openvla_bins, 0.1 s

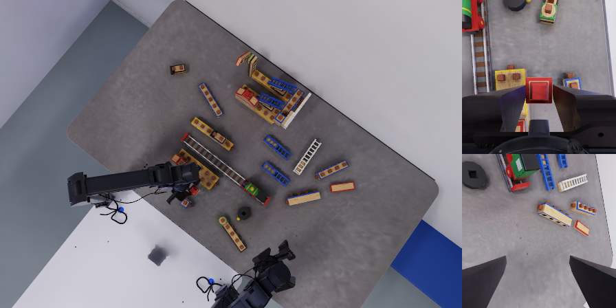R 163 324 1311, 34 -45 82, 69 -48 -55, 76. L -140 134 1385, 32 33 89, -67 74 -3, 31. Camera 1526, -1 -13 -99

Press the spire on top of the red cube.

128 128 128 128 128 128 221 123 117 129 127 125 126 0
